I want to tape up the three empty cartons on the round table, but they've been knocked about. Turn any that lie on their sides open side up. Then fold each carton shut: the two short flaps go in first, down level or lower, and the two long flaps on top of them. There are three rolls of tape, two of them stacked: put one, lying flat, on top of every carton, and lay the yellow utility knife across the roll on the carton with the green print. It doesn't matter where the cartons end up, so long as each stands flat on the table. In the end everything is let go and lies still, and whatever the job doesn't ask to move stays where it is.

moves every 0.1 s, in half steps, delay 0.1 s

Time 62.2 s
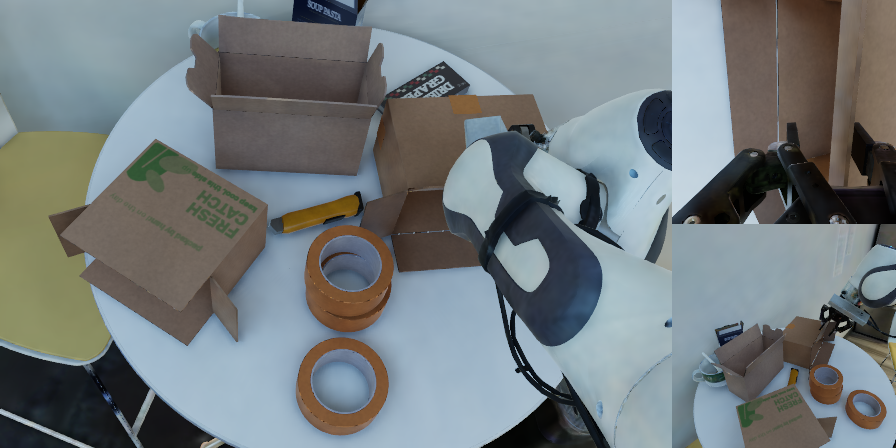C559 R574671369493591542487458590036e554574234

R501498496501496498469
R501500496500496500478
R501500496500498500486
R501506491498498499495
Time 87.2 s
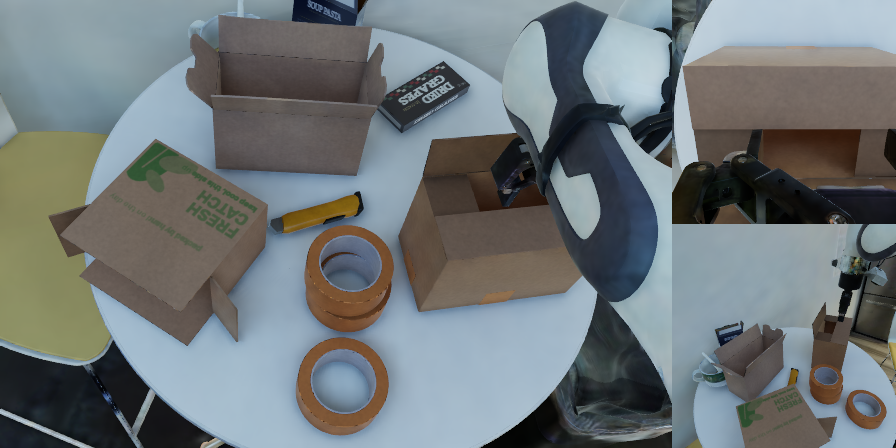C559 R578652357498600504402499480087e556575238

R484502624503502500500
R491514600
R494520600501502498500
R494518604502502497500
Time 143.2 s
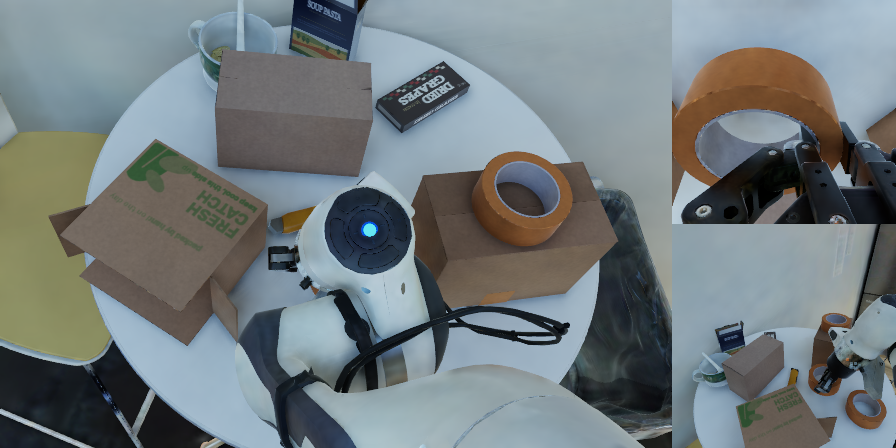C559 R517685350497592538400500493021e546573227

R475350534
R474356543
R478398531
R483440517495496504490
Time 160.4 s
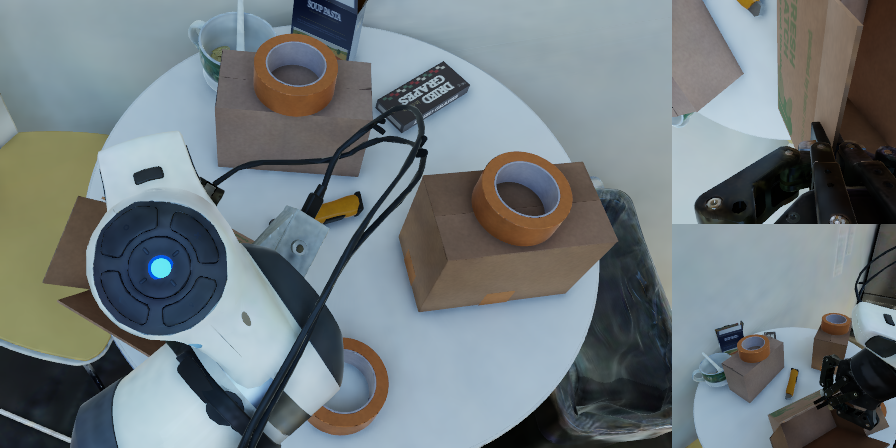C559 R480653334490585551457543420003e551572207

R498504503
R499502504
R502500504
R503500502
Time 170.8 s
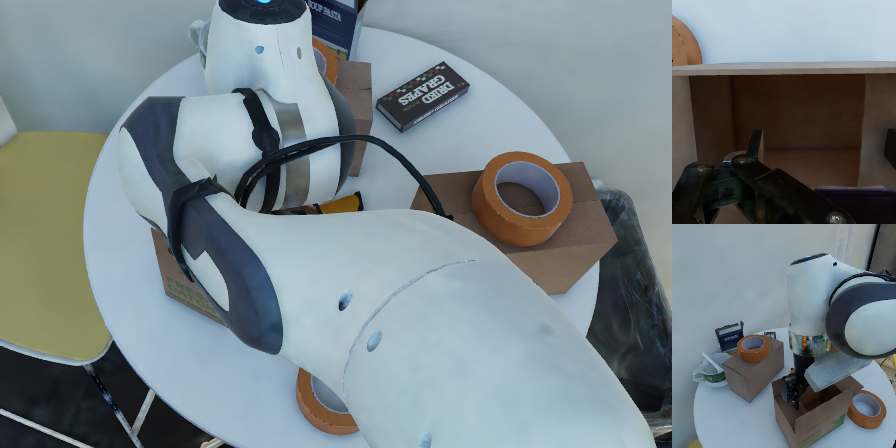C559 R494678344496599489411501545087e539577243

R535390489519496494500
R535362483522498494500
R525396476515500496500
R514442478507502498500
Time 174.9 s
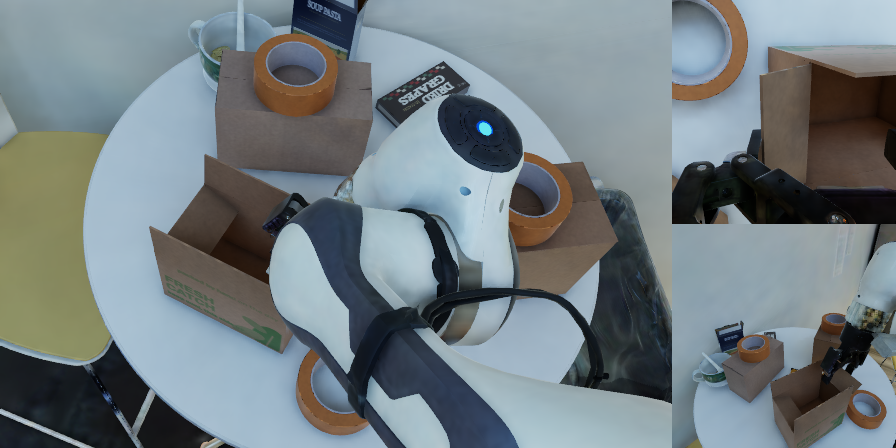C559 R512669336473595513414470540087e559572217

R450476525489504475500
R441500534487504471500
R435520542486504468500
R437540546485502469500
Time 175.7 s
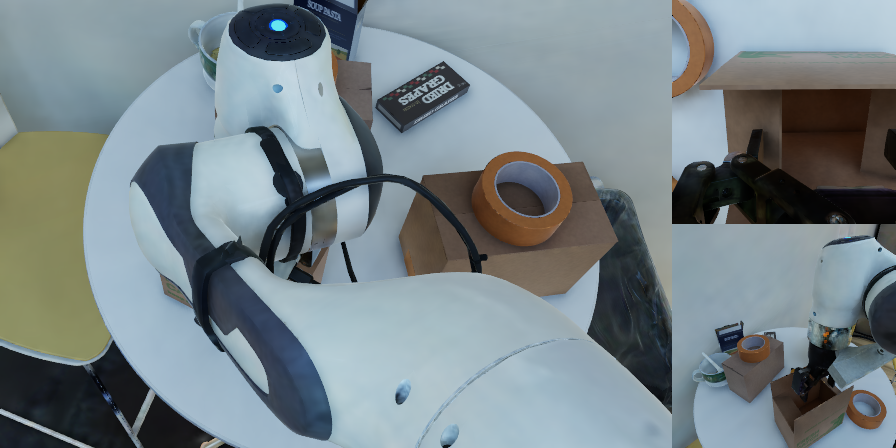C559 R496672342497600502410496542087e544574234

R492558511
R497490508
R497426508
R495370506
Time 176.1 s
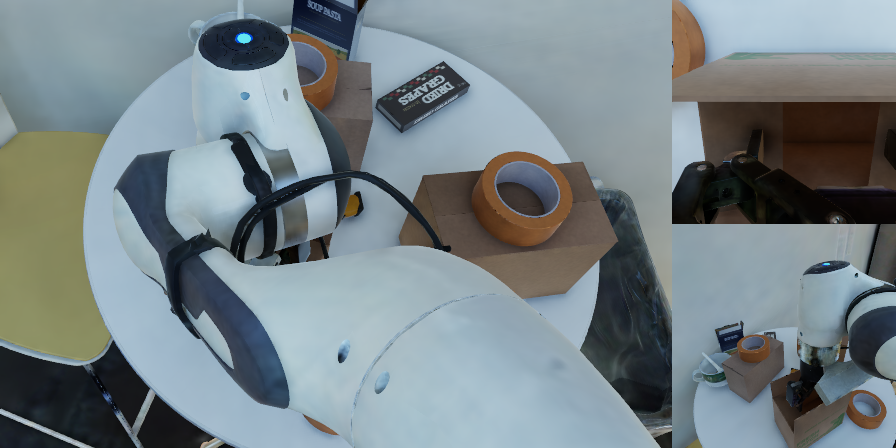C559 R495678344501600499410501543087e541576239

R498340499
R500376493
R504426491
R504474491
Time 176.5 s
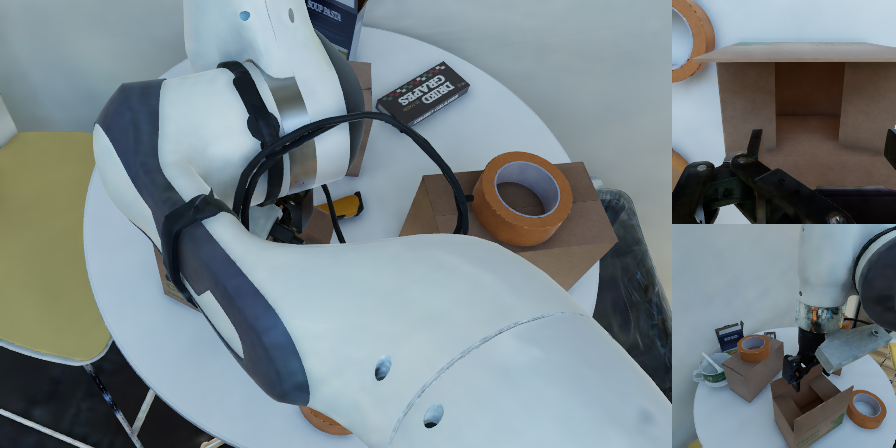C559 R494659345500600501410499543087e542575236

R503500492
R503506492
R502506494
R504506495
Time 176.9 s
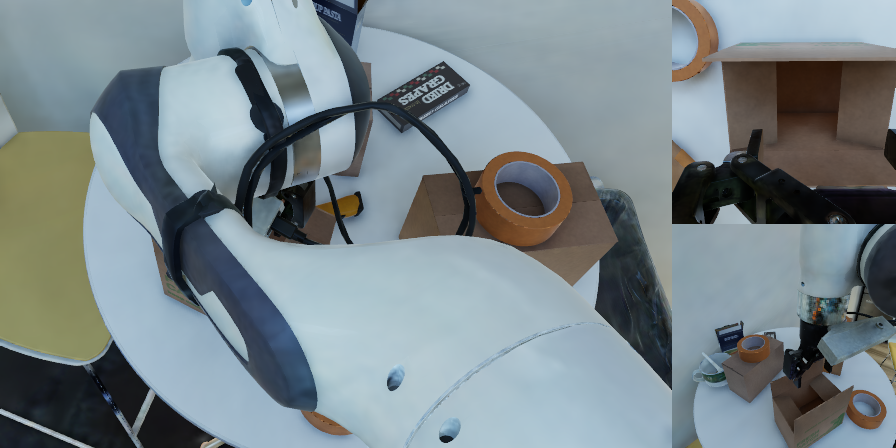C559 R494657345500600501410499544087e543575235

R502504497
hold
hold
hold
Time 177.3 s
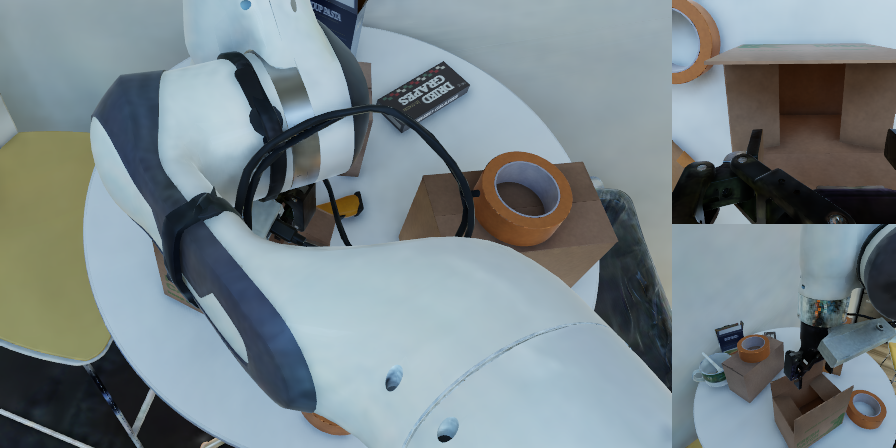C559 R495657344500600500410500544087e543575235

hold
R487502473
R474506447502498501500
R466508431
R460508419
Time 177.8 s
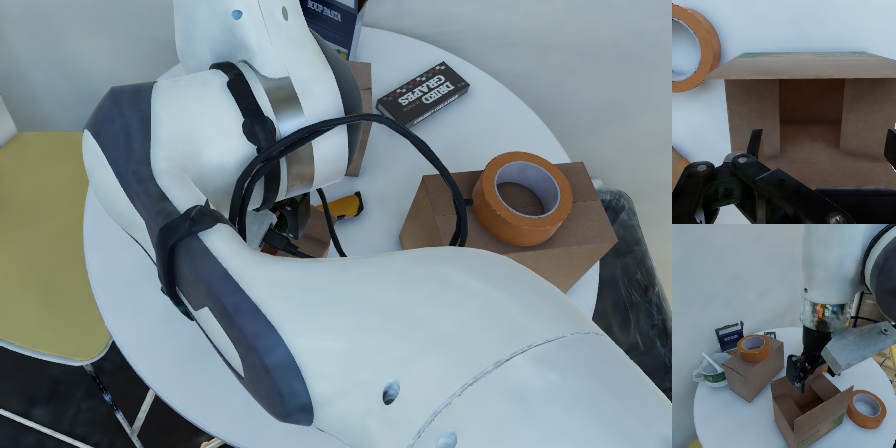C559 R493658341501600500410501544087e544574233

R459510413
R463510419
R477532446
R491554471
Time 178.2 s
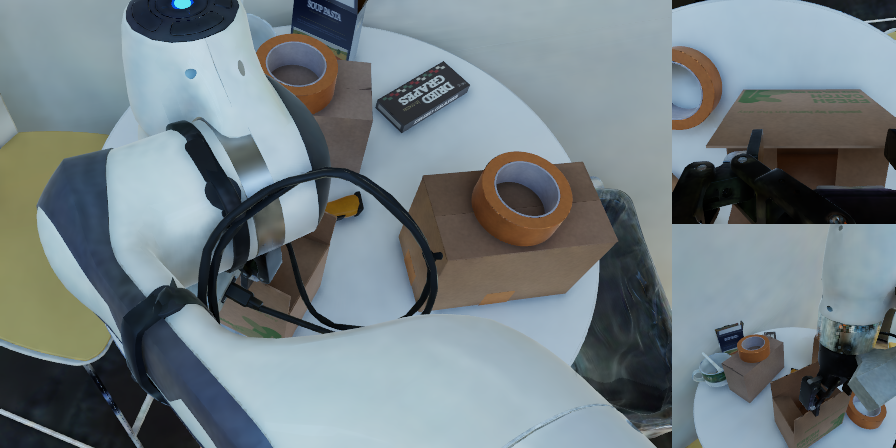C559 R486660329501600500410501543087e546573227

R509550511
R521538542
R525532560
R527536572
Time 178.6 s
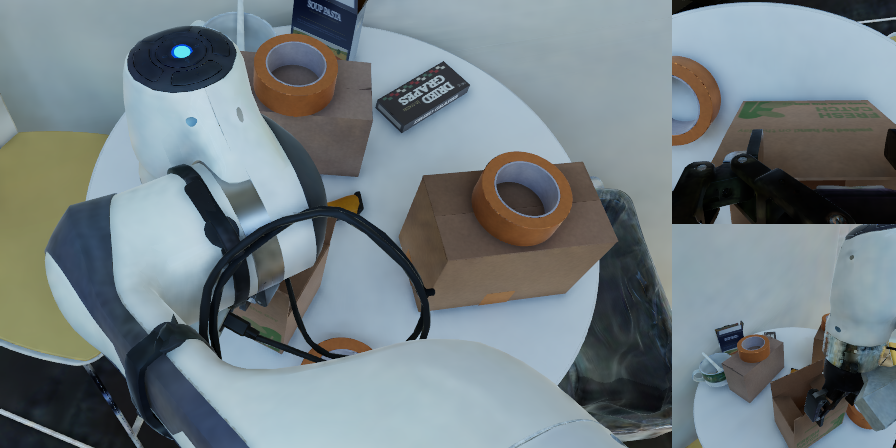C559 R488667328501600501410500544087e546573226

R522546568
R513552564499494502500
R504546550499494502500
R497536538499494502500
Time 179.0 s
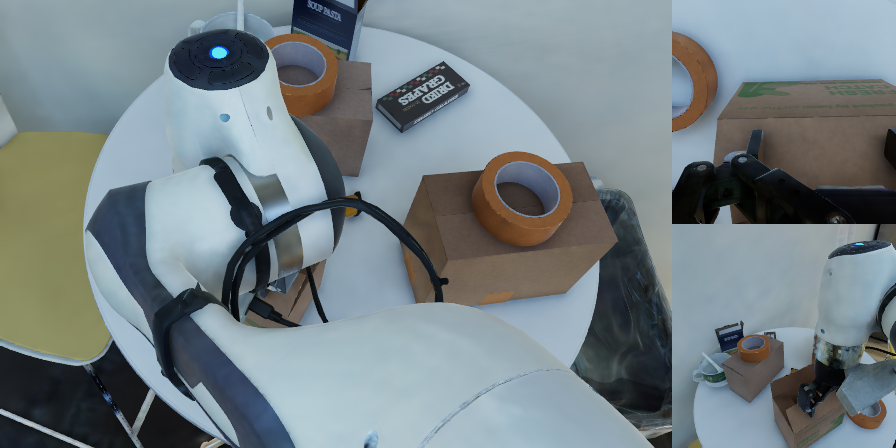C559 R492673334501600501411500545087e544574231

R497472535500494503500
R501414540500494503500
R514398559
R527406572
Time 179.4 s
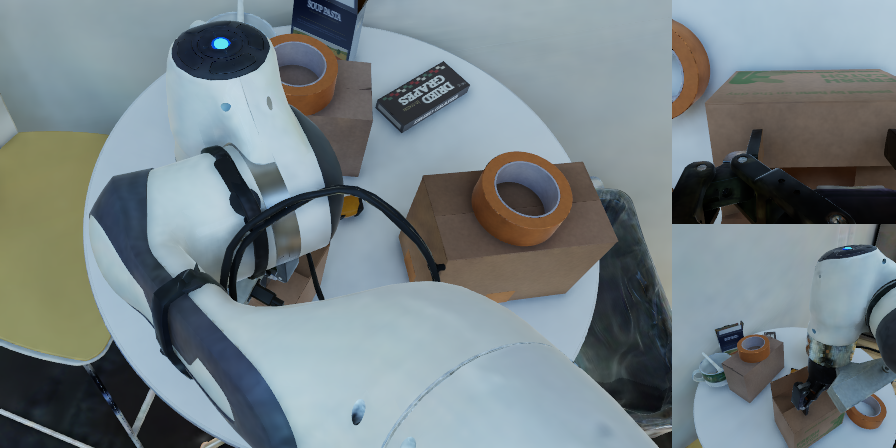C559 R492671339501600502410500544087e543574233

R535428577
R538462587494496501500
R535488595494496501500
R532504602493494500500
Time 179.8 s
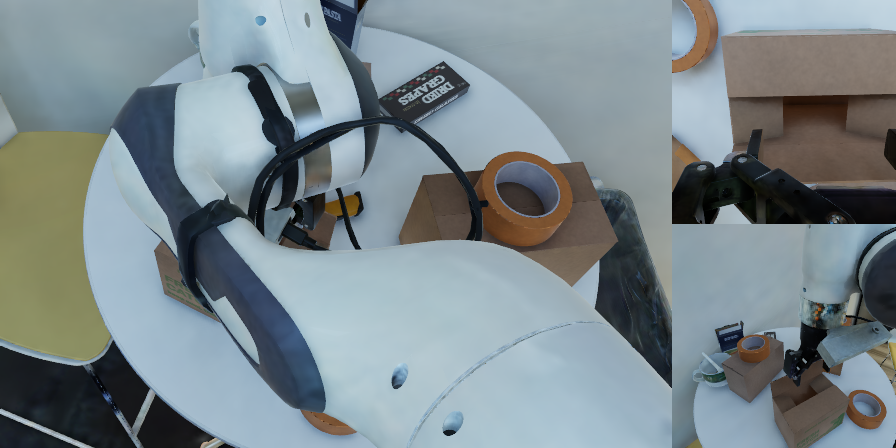C559 R498659348501600504410499545087e543575236

R517508582492494501500
R514526577493494502500
R510542571494494505500
R506538556494496505500
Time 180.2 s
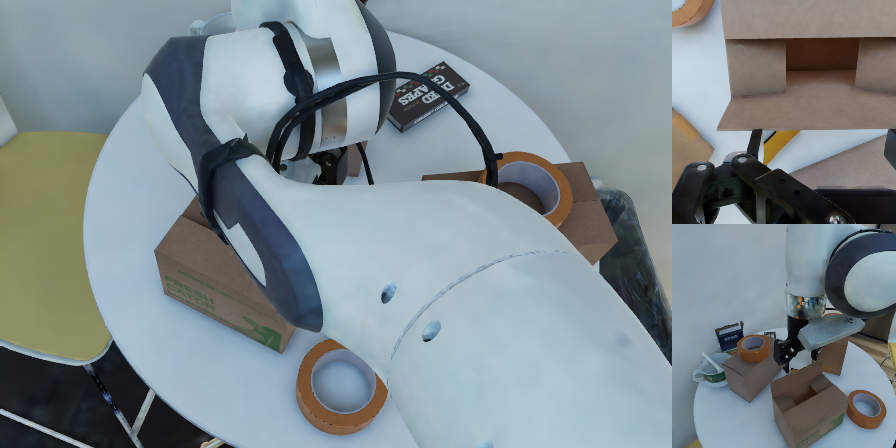C559 R504661359502600503410501544087e541578244

R487532518495496506500
R469524482498496506500
R453524456498494506500
R447532437500496507500
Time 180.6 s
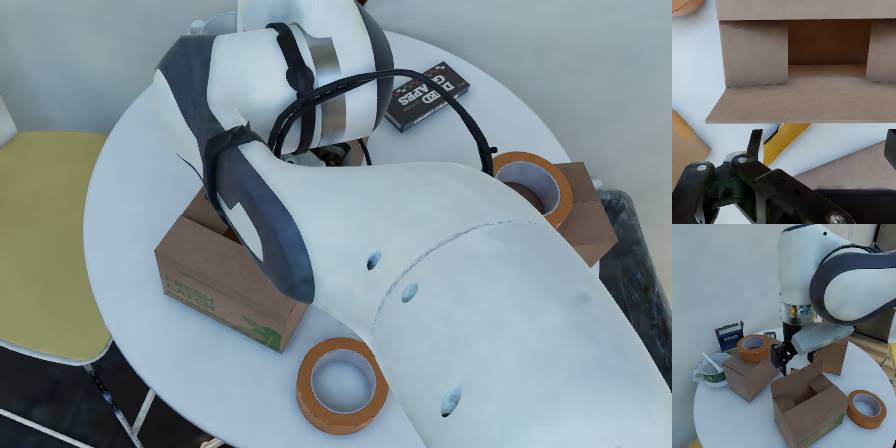C559 R504667361503600501410502544087e539579248

R454544434500498507500
R466552438501500506500
R479544458501500506500
R487534473
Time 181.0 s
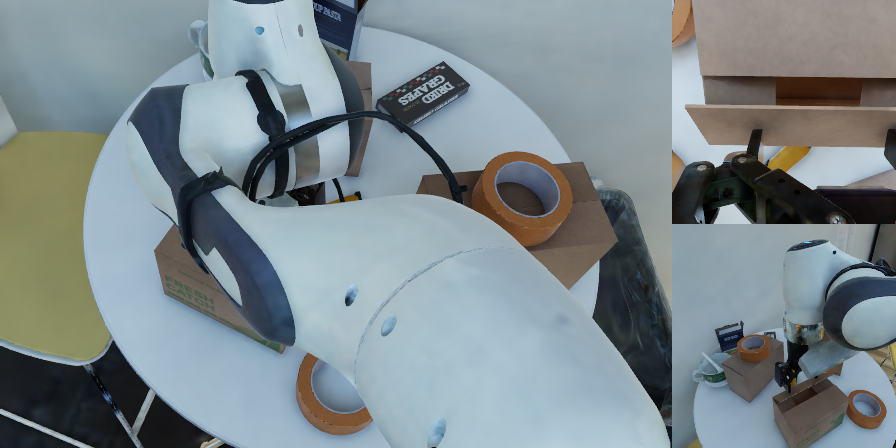C559 R498673354502600500409502542087e539578245

R492474487
R493420493
R492374494
R493350493
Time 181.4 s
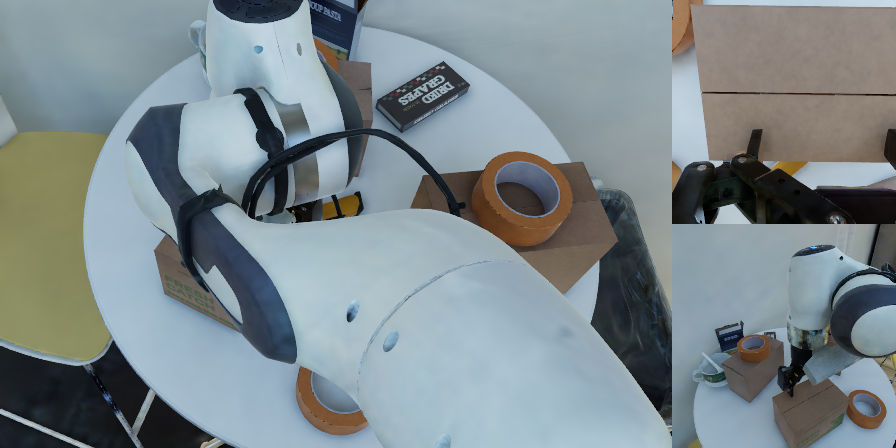C559 R498672352501600501409501542087e540577242

R493386493
R494434495
R494478498
R493500500
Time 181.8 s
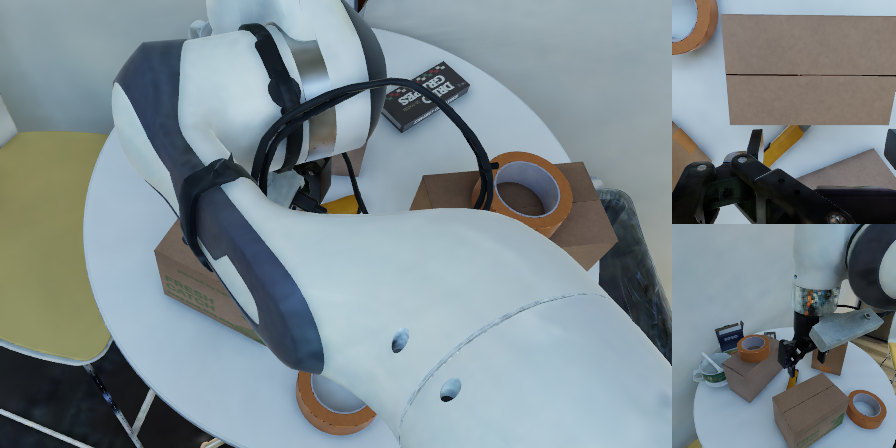C559 R498655351500600502409499542087e542576238

R493504502
R492502504
R492498504
R493496502
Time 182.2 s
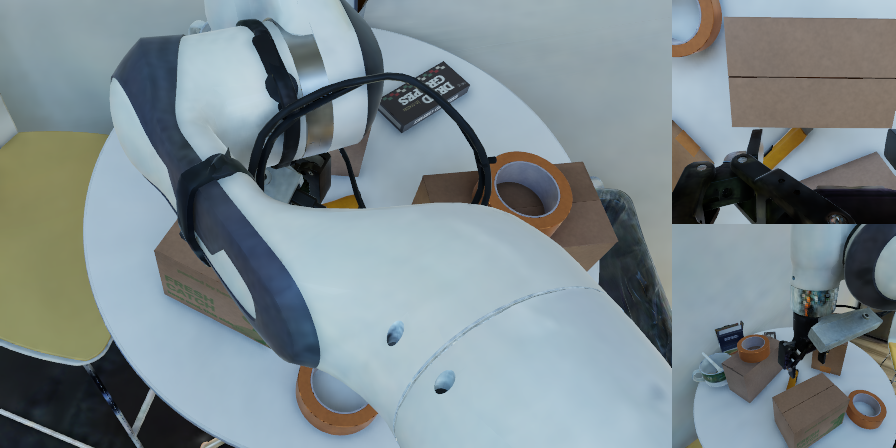C559 R498656351501600501409501542087e542576239

R494496501
R496498499
hold
hold
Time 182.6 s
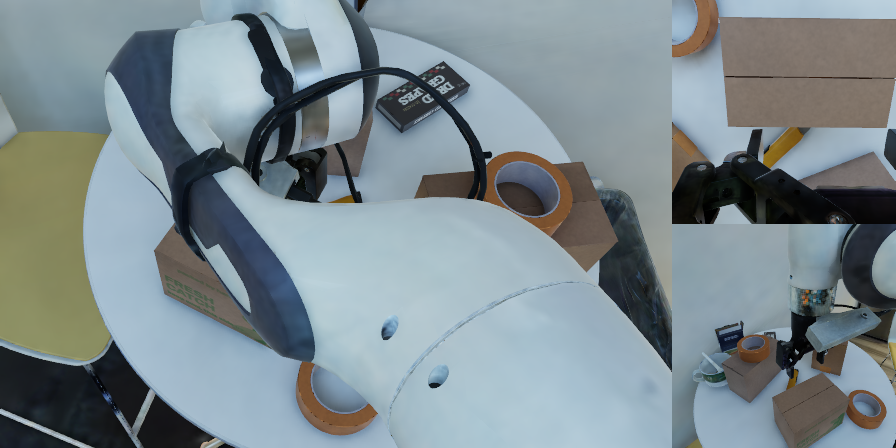C559 R497655351501600501409500542087e541576240

hold
hold
hold
hold
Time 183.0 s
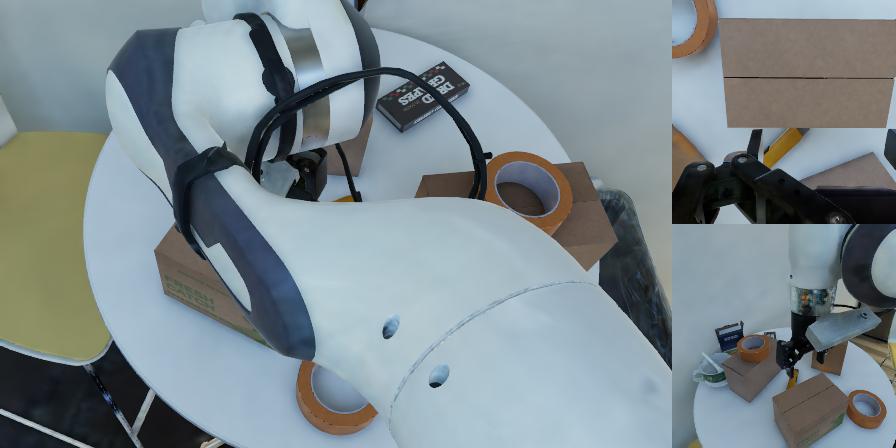C559 R497655351500600501409500542087e541576240

hold
R498500469500494500468
R492500440500488500468
R489500410500482500471
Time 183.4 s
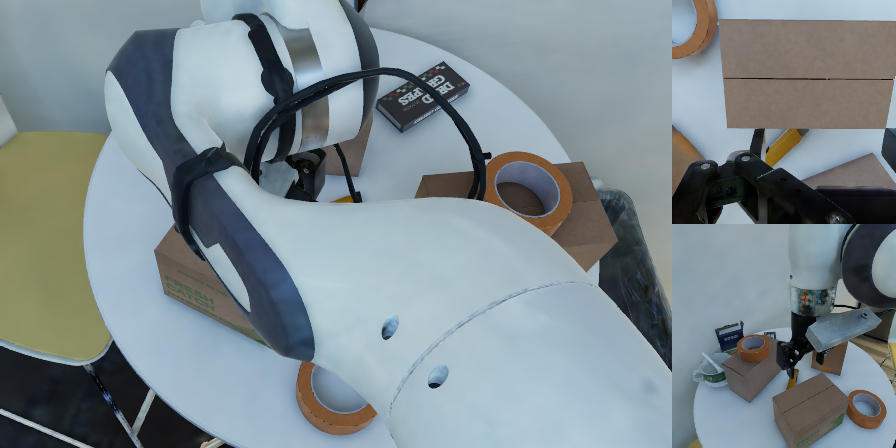C559 R496655350500600500409500542080e542576239

R495498422502484501481
R499498413503480502490
R504502406504476501500
R504506396504474501500
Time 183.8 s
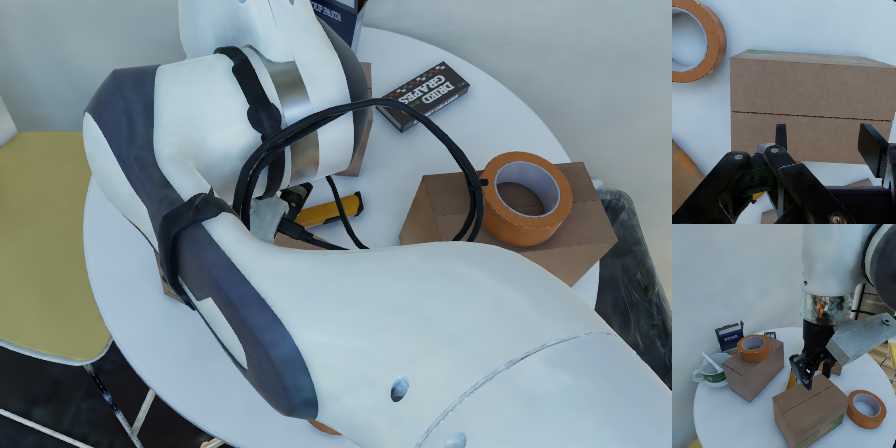C559 R494656340500600498407501536055e544574233

R513524401506472502500
R527542408509470501500
R539556419509468501500
R550568435509470501500
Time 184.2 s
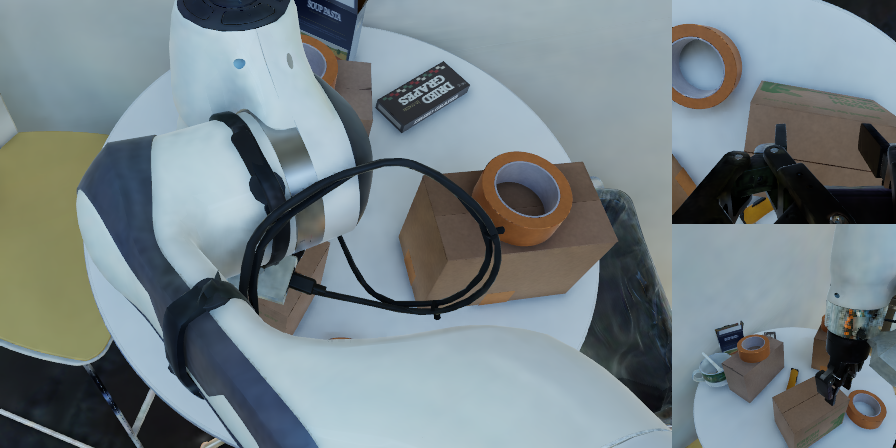C559 R495659327500600497403501525056e548572224

R556574447509470501500
R562576456510472500500
R550554472510478500500
R553552474510478500500
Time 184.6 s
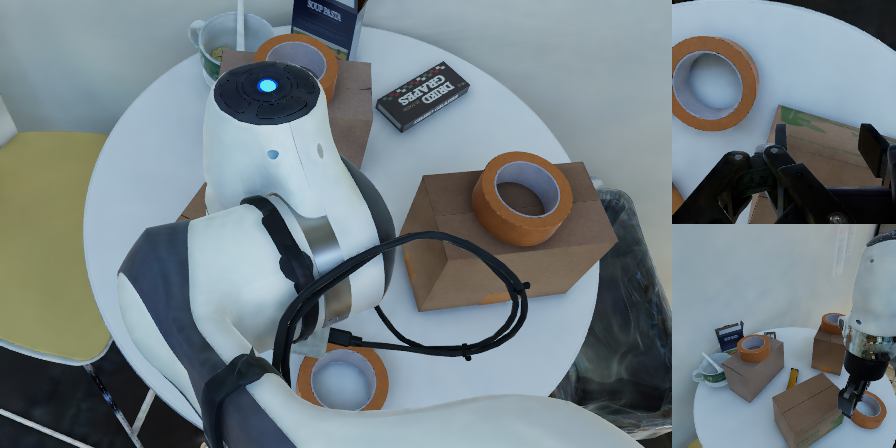C559 R500670319499600496401500514056e552572218

R556556477512476501500
R560560475511476498500
R554550480511480498500
R549542481511482498500
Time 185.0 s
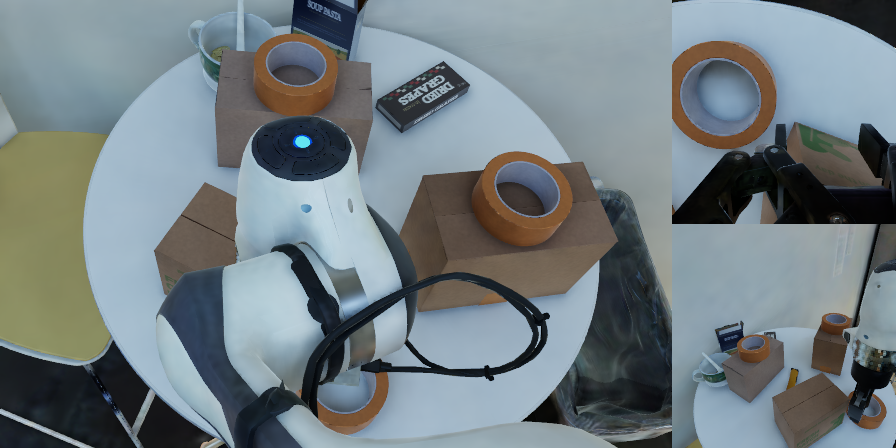C559 R506679315499600496400499506056e554572216

R543534485511482498500
R541530488511482498500
R538526488511484498500
R535520493511486498500
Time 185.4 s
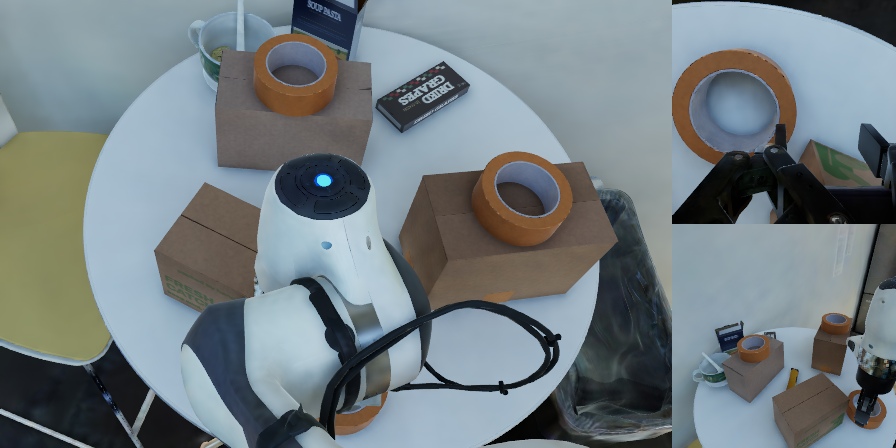C559 R510685313499600495400499500056e555572215

R532516494511486498500
R530512497511486498500
R530510497511488498500
R530510497511488498500
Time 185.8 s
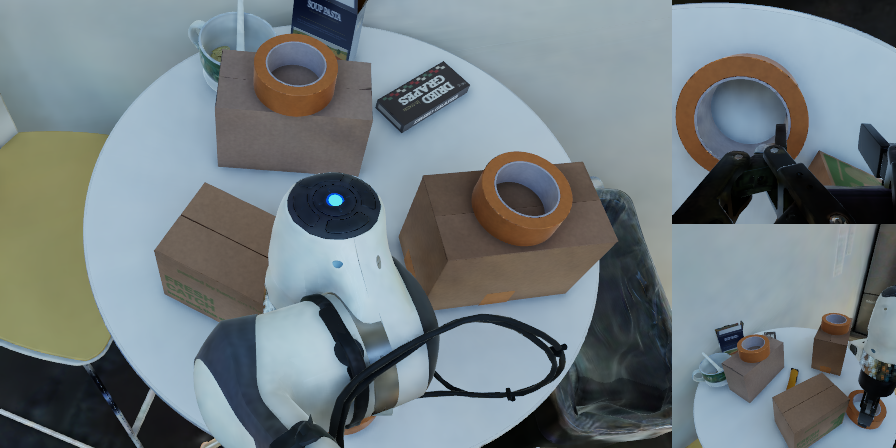C559 R512689311498600496400498497056e556572215

R528510498511488498500
R526506499511490498500
R522502501511490498500
R519498501511492498500
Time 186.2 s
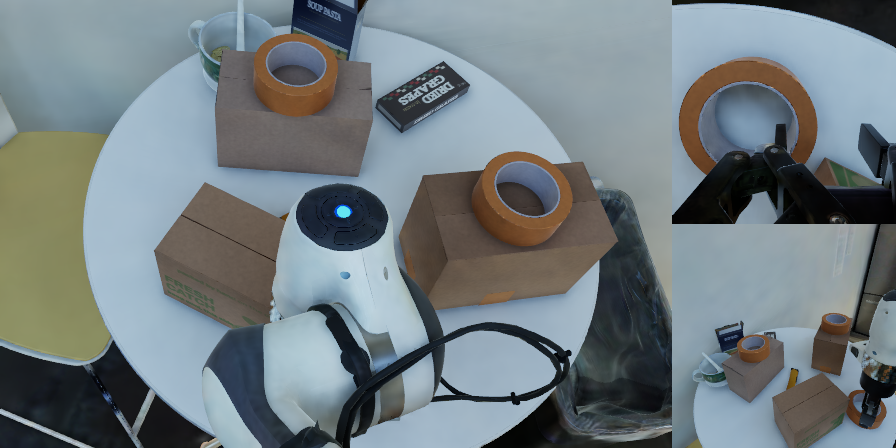C559 R513691310498600496400498495056e556572214

R518494503512492497500
R518494503512492497500
R518494503510492497500
R514496501508494499500
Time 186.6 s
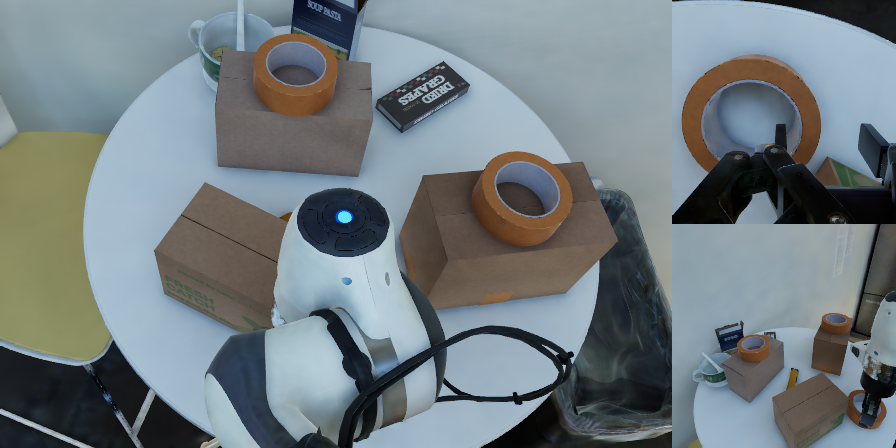C559 R514691311499600498400499494056e557572214

R508496499506496499500
R503498500
hold
hold
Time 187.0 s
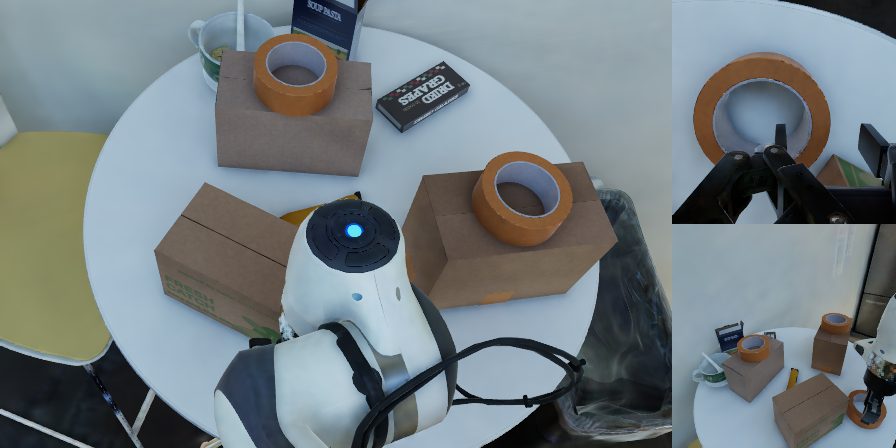C559 R516690310499600501400499491056e558572211

hold
hold
hold
hold
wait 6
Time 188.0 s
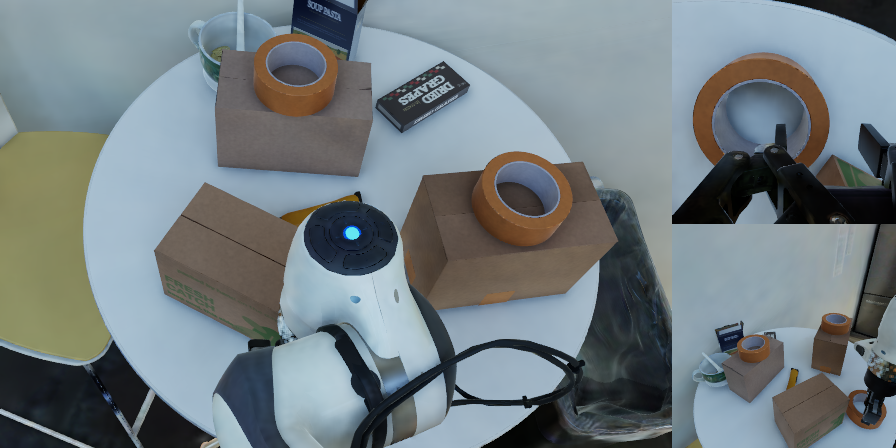C559 R516690310499600501400499491056e558572211

hold
R498498503
hold
hold
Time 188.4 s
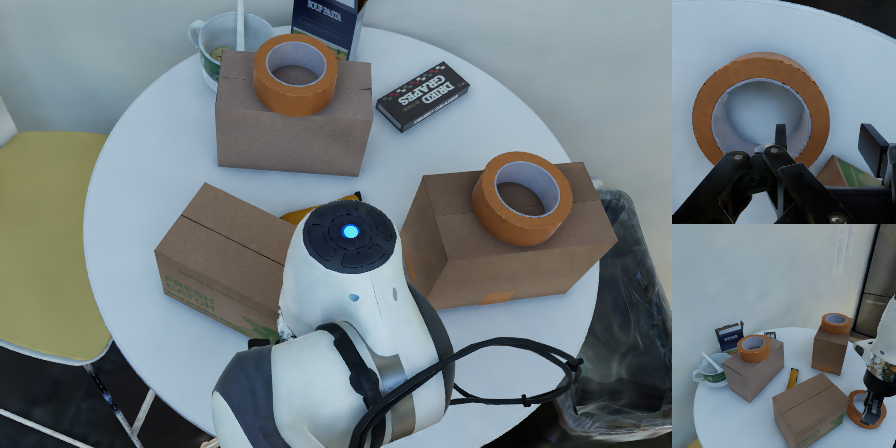C559 R516690311499600501400500491056e557572211

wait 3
R500516497
R500530497
R498544499
R500554497
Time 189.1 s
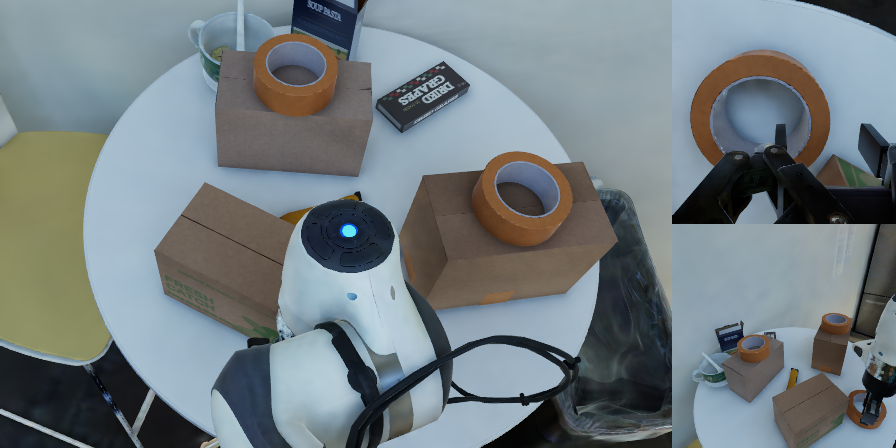C559 R516692311500600501400500491056e557572213

R501552496
R502546494
R502530494499500502460
R502518494500502503460
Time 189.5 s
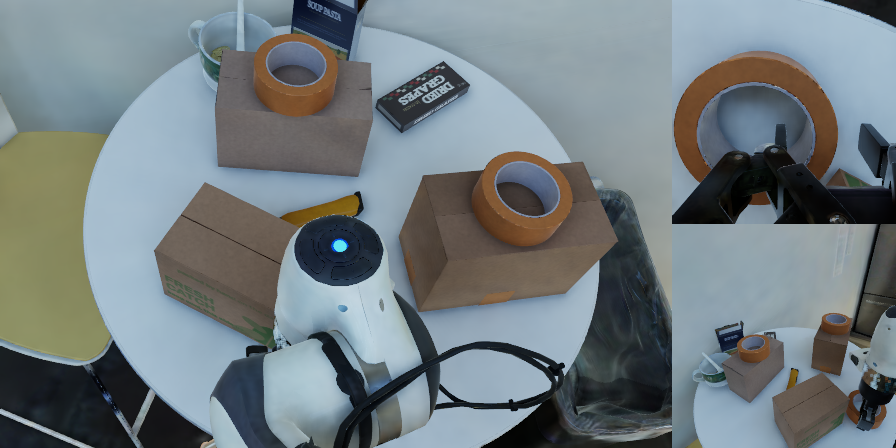C559 R516699311500600500400500491054e554572217

R501508496500502503460
R502504494500502503460
R500502493500502503465
R500502493500502503474
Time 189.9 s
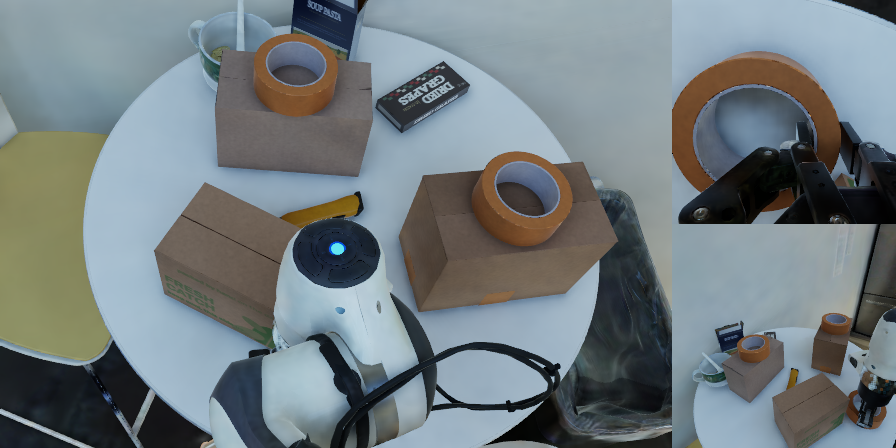C559 R516700312501600500400501491023e554572218

R500502493500500503480
R500502493500500503480
R500502493500500503480
R500502493
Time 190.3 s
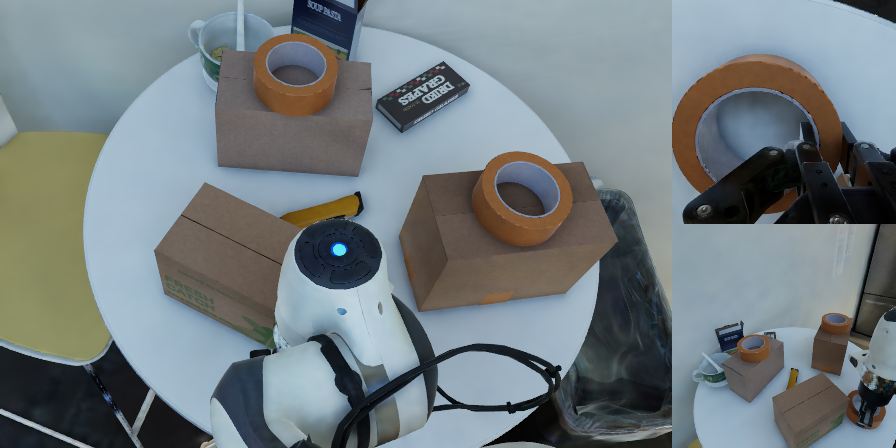C559 R516700312500600500400500492020e554572218

R500502493
R500502493
R502502494
R501468496
